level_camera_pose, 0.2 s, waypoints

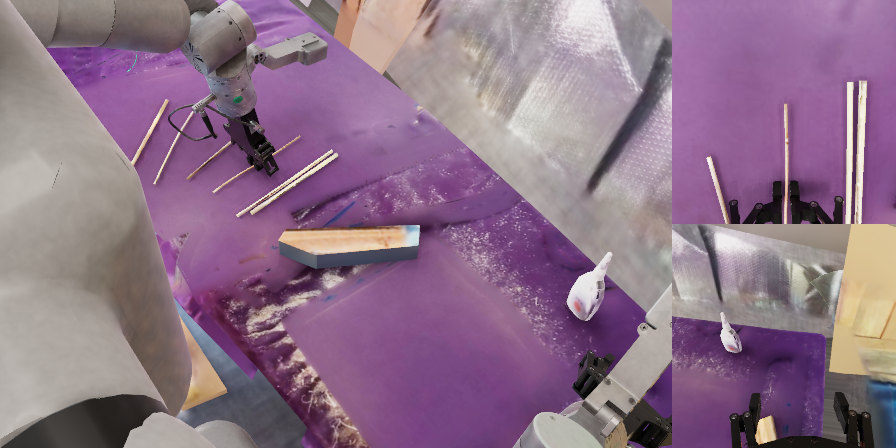R 288 729 361, 57 59 58, 70 2 -71, 70. L -118 930 839, 12 99 10, 67 0 -74, 8. Camera 940, 0 79 61, 100 0 0
R572682340557559558570502429070 L470732460512599510567500426008

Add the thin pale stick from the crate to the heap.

L470733460511599511567500426000
